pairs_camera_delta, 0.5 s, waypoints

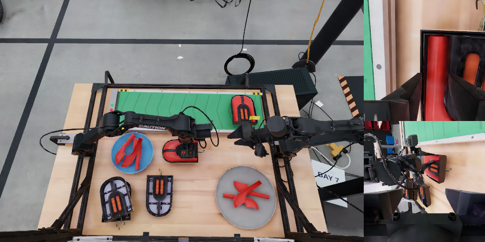R 207 75 879, -86 20 47, 51 37 78, 79. L 27 94 1025, 11 29 95, 1 96 -29, 26. Camera 1034, 0 -41 -91

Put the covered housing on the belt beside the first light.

R: position x=+0 y=+0 z=+0 rotation rx=+0.0 ry=-0.1 rz=-0.1 grip=+1 | L: position x=+0 y=-20 z=-47 rotation rx=-0.2 ry=+0.4 rz=+0.0 grip=+44
